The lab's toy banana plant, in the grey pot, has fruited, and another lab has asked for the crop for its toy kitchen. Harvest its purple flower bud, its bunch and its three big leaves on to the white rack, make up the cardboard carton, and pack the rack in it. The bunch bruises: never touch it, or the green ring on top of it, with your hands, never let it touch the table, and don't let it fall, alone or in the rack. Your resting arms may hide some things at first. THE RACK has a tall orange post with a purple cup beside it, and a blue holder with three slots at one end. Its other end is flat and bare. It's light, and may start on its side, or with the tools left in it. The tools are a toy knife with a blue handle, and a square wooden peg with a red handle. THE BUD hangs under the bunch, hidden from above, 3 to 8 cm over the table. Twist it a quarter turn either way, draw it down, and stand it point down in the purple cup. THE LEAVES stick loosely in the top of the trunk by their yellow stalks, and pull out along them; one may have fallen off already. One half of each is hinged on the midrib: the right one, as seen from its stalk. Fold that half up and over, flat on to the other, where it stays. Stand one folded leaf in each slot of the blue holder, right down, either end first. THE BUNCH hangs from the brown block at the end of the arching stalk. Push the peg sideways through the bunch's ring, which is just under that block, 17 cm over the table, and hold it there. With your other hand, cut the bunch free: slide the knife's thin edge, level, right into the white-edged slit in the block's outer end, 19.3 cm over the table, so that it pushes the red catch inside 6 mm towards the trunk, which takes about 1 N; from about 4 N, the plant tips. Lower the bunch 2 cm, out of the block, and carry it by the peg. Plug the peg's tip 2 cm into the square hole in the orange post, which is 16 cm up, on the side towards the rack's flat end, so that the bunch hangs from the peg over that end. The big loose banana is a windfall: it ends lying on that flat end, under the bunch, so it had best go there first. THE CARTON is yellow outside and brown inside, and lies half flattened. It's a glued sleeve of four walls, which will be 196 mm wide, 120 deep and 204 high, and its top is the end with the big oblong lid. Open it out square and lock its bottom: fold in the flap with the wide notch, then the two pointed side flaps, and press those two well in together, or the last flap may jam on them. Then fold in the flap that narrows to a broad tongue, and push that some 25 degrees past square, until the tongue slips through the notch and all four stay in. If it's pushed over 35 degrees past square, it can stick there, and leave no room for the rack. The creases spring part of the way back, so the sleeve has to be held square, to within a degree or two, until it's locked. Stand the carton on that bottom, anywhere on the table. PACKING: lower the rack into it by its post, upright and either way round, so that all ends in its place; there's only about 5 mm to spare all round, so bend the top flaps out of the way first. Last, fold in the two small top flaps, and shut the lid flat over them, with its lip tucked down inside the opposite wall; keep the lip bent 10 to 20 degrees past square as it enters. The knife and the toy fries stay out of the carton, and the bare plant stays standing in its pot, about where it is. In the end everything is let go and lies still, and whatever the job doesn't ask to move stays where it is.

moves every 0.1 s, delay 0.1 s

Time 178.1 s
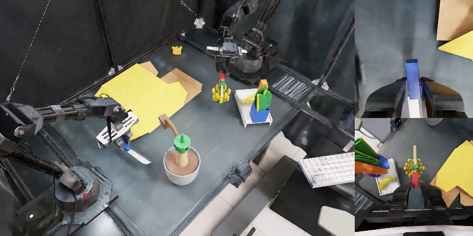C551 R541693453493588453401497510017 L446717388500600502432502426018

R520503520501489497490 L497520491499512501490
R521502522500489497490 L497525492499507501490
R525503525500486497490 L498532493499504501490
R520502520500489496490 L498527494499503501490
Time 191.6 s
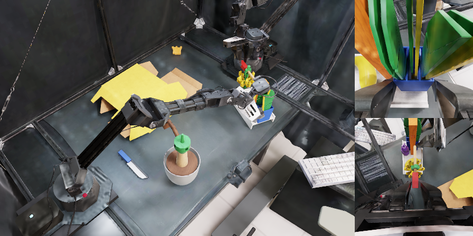C551 R564692472516588455407499464017 L578715428568568528463499593050

L499502499
L499503499
L499503499
L499503499
L499503499
L499503499
L499503499
L499502500
L499502500
L500502500
L499503500
L499502500
L499503500
L500502500
hold
L499503500
hold
L500502500
R502500496 L500502500
R504499492 L500502500
R506500491
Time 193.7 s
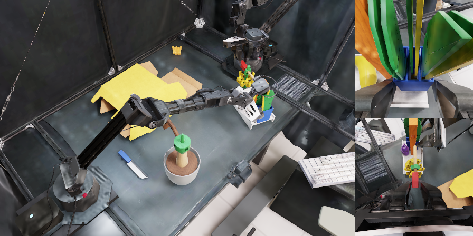C551 R564692471516588455406499465017 L578715428568568528463499593050

R504499493 L500502500
R504500494501499500490 L499503500
R503499493 L500502500
R504498491 L500502500
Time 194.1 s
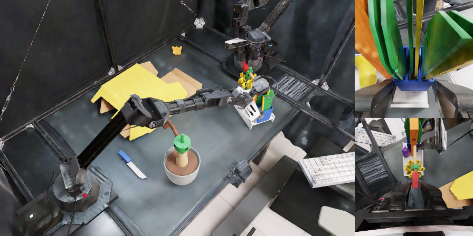C551 R565692469516588456406500465017 L578715428568568528463499593050

R504498491 L499503500
R502497494
R500497496 L500502500
R499497497 L500502500
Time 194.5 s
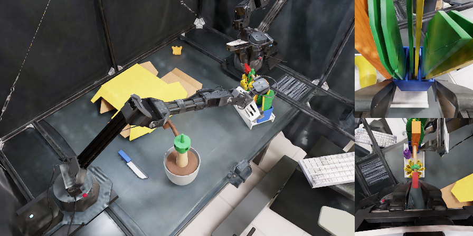C551 R567693467517589457407500464017 L578715428568568528463499593050

R499497497 L500502500
R499497497 L500502500
R499497498 L499503500
R500498498 L500502500
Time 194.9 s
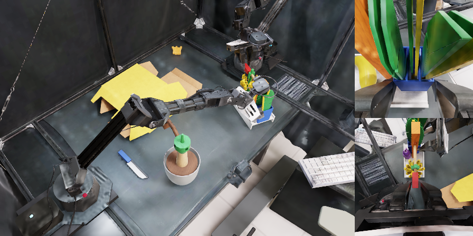C551 R566692467517589457407500464017 L578715428568568528463499593050

R500498499 L500502500
L500502499
L500502500
L500502500
